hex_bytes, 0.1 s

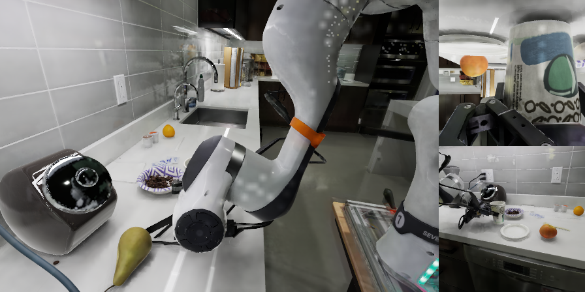R -43 350 550, -7 35 93, -100 3 -8, 77. Camera 422, 1 40 92, 100 -4 0

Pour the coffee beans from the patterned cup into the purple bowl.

80F80380680A80380223C
